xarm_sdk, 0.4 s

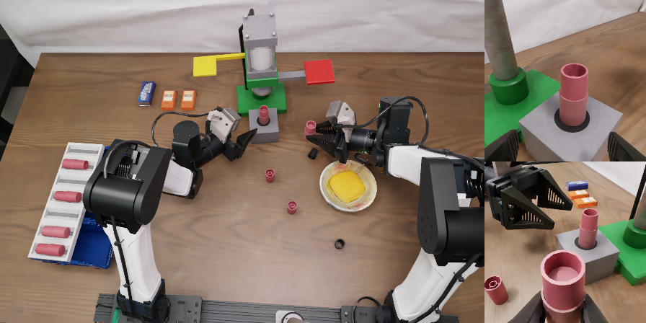R 409 -91 122, 32 90 -29, 94 -33 0, 25. L 446 76 95, 70 -69 -21, -70 -71 0, 58. Camera -6 -4 856, 41 10 -90, 6 -100 -8
right.set_servo_cartesian([408.6, -90.9, 122.1, -179.8, -73.1, 70.4])
right.set_gripper_position(226)
left.set_servo_cartesian([446.4, 75.7, 94.8, 179.6, -77.9, -44.2])
left.set_gripper_position(526)

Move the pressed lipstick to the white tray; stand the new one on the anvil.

right.set_servo_cartesian([408.1, -90.7, 122.9, -178.9, -73.2, 69.9])
right.set_gripper_position(174)
left.set_servo_cartesian([462.4, 53.2, 94.4, 181.1, -78.2, -46.0])
left.set_gripper_position(521)
